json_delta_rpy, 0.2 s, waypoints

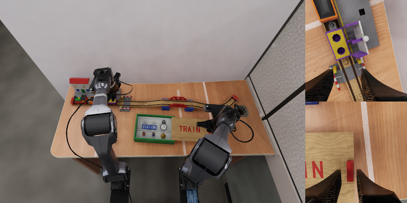R 202 -277 83, 16 0 -99, -8 -100 -2, 21. L 389 197 119, 22 0 -98, 92 -34 20, 39. Camera -130 13 921, 50 -1 -86, -2 -100 0

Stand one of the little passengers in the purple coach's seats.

{"right": {"position": {"x": 0.7, "y": 0.3, "z": 6.0}, "rotation": {"roll": -0.8, "pitch": -0.7, "yaw": 0.2}, "grip": 0.22}, "left": {"position": {"x": -46.7, "y": -40.2, "z": -4.2}, "rotation": {"roll": 6.7, "pitch": -4.0, "yaw": -21.2}, "grip": 0.40}}
